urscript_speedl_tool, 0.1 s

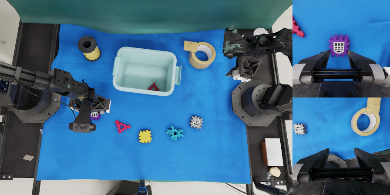R 317 629 257, -21 98 5, 20 -1 98, 60. L -201 783 115, -5 99 -16, -100 -4 7, 44. Camera 819, 2 98 21, 100 -2 0

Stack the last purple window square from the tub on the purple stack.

speedl(in_tool([0.000, 0.000, 0.000, 0.00, 0.00, 0.00]), a=5) # right
rq_move(0) # right
speedl(in_tool([0.000, 0.000, 0.000, 0.00, 0.00, 0.00]), a=5) # left
rq_move(97) # left
